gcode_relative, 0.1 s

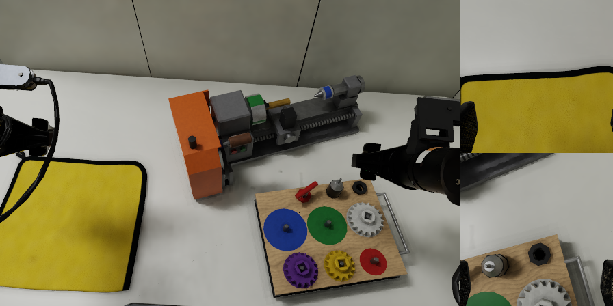R 303 -300 200, 54 1 -84, -4 -100 -4, 79. L 305 299 229, 58 0 -82, -2 -100 -1, 80. Camera 6 -54 708, 51 3 -86, 6 -100 0

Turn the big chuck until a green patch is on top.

T1 G91 G1 X-0.8 Y0.2 Z0.0 A0.0 B0.0 C0.0 S80.3
T2 G91 G1 X0.0 Y0.0 Z0.0 A0.0 B0.0 C0.0 S79.4
